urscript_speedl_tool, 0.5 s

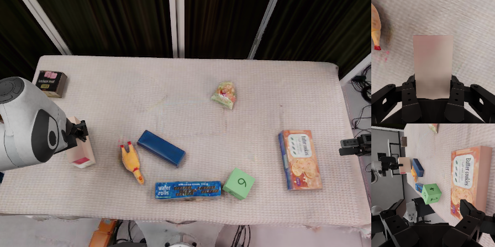R 455 705 201, -89 46 0, 46 89 -1, 85. L -341 772 241, 1 100 -1, -93 1 -38, 45. Camera 868, 1 93 36, 100 -1 0

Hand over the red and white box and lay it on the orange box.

speedl(in_tool([0.000, 0.000, 0.000, 0.00, 0.00, 0.00]), a=5) # right
rq_move(0) # right
speedl(in_tool([-0.001, 0.000, -0.038, 0.00, 0.00, 0.00]), a=5) # left
rq_move(122) # left
